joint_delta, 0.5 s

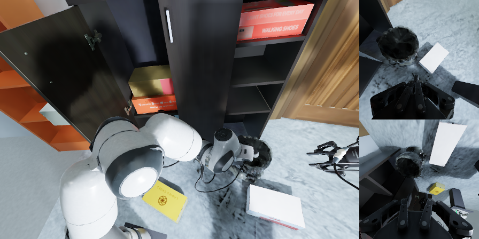R joints -29 5 -4 -127 44 108 27, 475 -423 550, 17 67 -72, -97 -1 -24, 45. L joints -19 26 -24 -126 -6 168 18, 452 -151 413, 11 -36 -93, -79 -59 13, 0. Camera 48 2 1218, 64 25 -73, 24 -96 -12

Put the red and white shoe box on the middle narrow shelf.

R482589486529452483425501 L433594544530515546470499
